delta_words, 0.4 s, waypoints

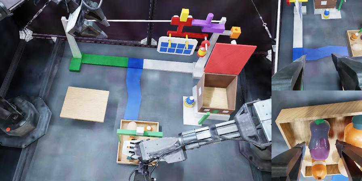R 52 812 162, 3 98 20, -99 0 16, 48. L -84 520 469, 76 65 -7, -8 -1 -100, 41. Camera 838, 2 90 44, 100 -2 0

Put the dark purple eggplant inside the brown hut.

R down 1 away 1 tipaway 0 close 20 L right 0 tipaway 0 open 1
